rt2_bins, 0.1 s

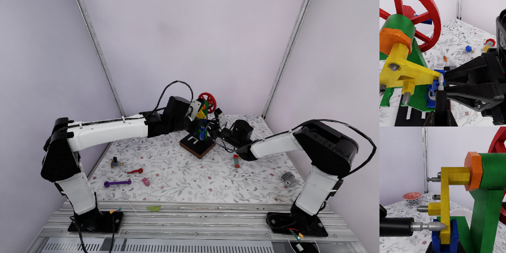R 371 -61 241, 67 74 7, 74 -67 1, 18. L 328 -23 280, 68 -58 -46, -68 -73 -8, 11. Camera -176 4 666, 77 2 -64, 1 -100 -2

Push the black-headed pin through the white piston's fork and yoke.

0 129 127 128 128 128 128 216 126 129 128 128 128 128 255
